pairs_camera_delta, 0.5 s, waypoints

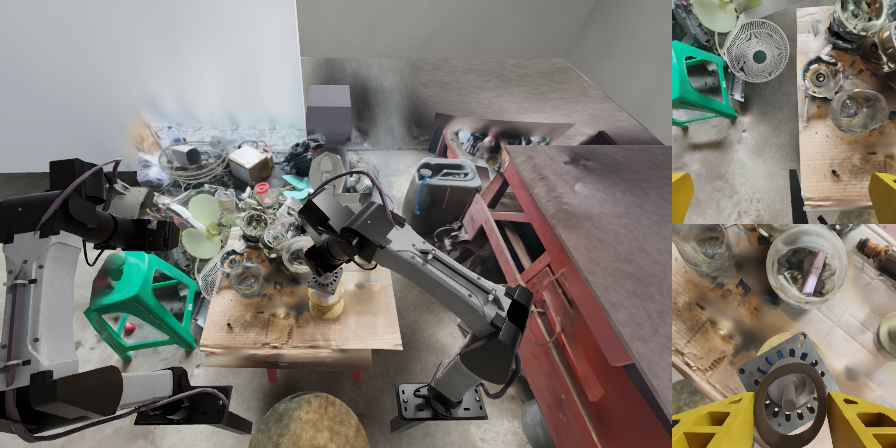R -30 76 672, -30 27 91, 75 -52 40, 35. L -405 31 638, 0 18 98, 100 1 -1, 92. Camera 829, 1 -63 -78

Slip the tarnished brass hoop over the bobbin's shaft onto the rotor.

R: position x=+2 y=-3 z=-3 rotation rx=+0.9 ry=+0.0 rz=+0.5 grip=-35 | L: position x=+0 y=+0 z=+0 grip=+1
